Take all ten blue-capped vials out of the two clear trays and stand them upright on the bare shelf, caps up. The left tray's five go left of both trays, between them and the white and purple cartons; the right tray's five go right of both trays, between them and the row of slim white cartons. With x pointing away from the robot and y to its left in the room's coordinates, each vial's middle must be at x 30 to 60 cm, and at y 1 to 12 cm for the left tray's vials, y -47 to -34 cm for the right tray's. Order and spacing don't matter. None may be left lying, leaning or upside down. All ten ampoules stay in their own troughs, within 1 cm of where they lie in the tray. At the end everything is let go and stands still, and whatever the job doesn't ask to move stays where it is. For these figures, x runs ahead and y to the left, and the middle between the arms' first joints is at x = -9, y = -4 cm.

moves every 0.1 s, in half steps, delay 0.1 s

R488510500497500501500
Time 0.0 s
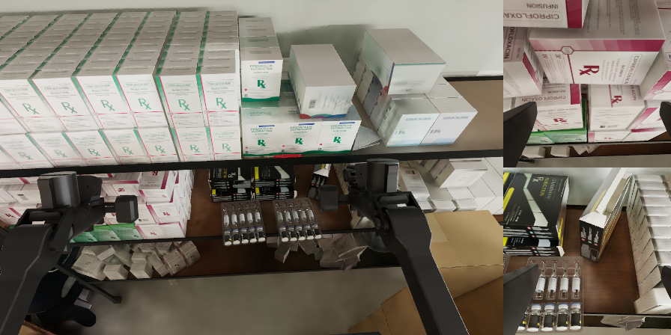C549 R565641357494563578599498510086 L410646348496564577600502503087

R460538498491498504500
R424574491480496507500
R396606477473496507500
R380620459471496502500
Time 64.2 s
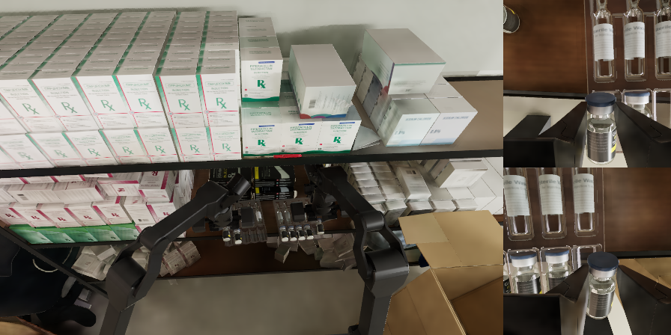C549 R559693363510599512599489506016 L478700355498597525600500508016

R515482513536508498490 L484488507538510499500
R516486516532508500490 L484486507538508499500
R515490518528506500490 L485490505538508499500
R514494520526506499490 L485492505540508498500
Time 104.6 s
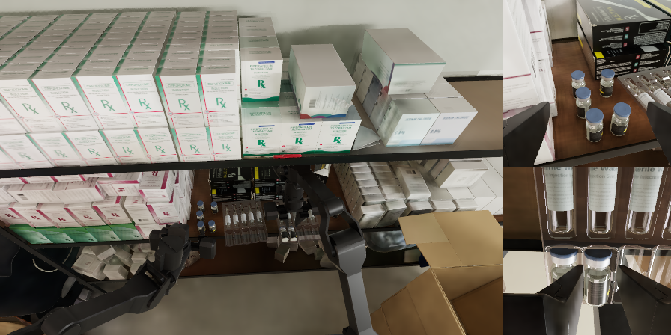C549 R536700361503597477599500513023 L455686352513537592599503485069

R501508498496500500500
R501508498
R500508500497500498500
R498510499
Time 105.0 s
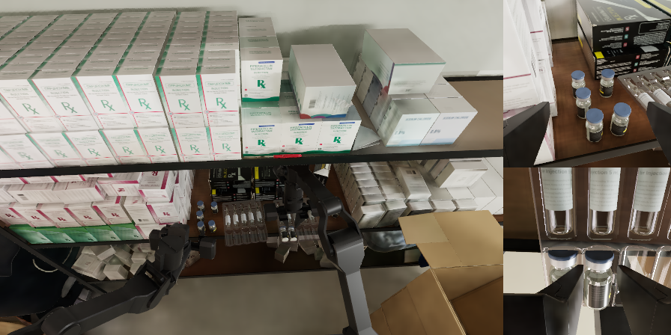C549 R536701361503597475599500513023 L455686352513537592599503485069

R501510498497500501500
R501506498
R500506500
R500510500
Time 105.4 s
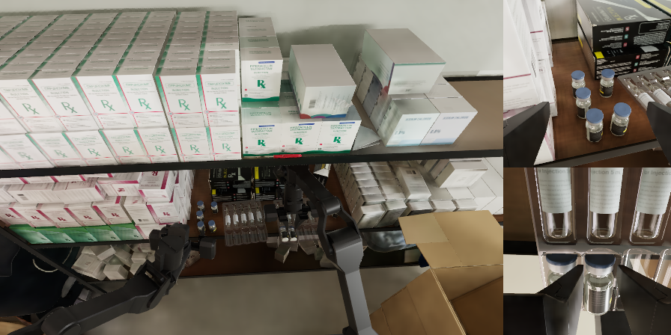C549 R536702361503596473599501512023 L455686352513537592599503485069

R498508499498500499486
R500502500498500499486
R500500500500500500491
R498500499500500500492
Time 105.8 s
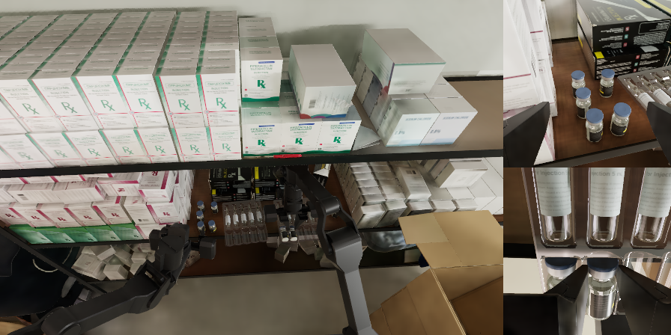C549 R536703360503596473599501512017 L455686352513537592599503485069

R500500500500500500493
R499500502502500501493
hold
hold
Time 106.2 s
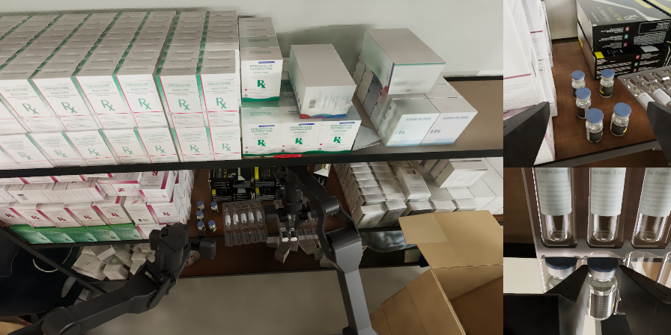C549 R536703360503596473599501512017 L455686352513537592599503485069

hold
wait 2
R500488500503500499490
R501476503505500499490
R500468504513500501490
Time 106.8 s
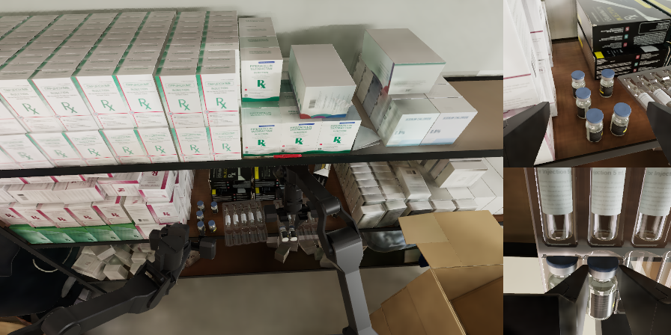C549 R535701360503597474599501513017 L455686352513537592599503485069

R500468504520500502490
R502476504530500503490
R508486507537500503490
R510486506541500505490
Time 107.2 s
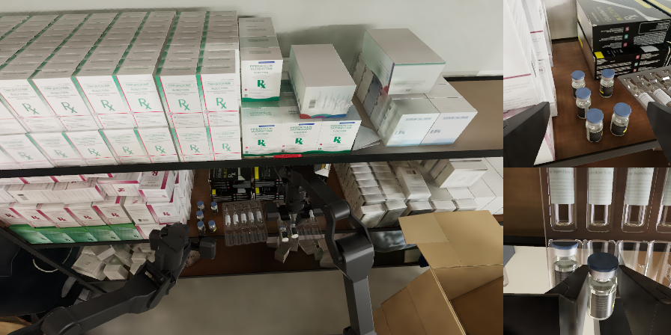C549 R536696361501600493599500513017 L455686352513537592599503485069

R513482510541500505490
R523478513541500505490
R529478514541500505490
R530480512535500504490
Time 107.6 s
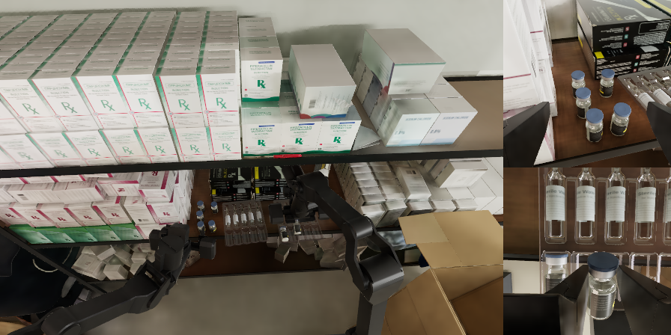C549 R540692362498598521599500513017 L455686352513537592599503485069

R530486508529498502490
R527492506524498502490
R528496507523500504490
R527498506521500503490
